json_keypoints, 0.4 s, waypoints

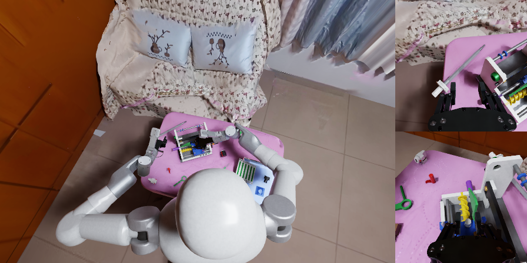R 422 42 119, -4 86 -50, 100 4 -1, 23. L 450 232 205, 77 -20 -60, -31 -95 -9, 38. Camera 46 33 1262, 37 -1 -93, -7 -100 -2
{"right": {"points": [426.8, -62.1, 179.1, 400.4, 40.8, 119.3, 443.2, 42.6, 118.9]}, "left": {"points": [357.1, 256.1, 277.1, 440.8, 205.1, 202.0, 458.8, 259.6, 207.3]}}

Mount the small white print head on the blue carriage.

{"right": {"points": [393.8, -135.9, 229.9, 389.7, -21.5, 172.6, 472.8, -54.2, 171.0]}, "left": {"points": [323.0, 294.7, 250.5, 377.8, 237.8, 155.8, 414.6, 278.9, 169.5]}}
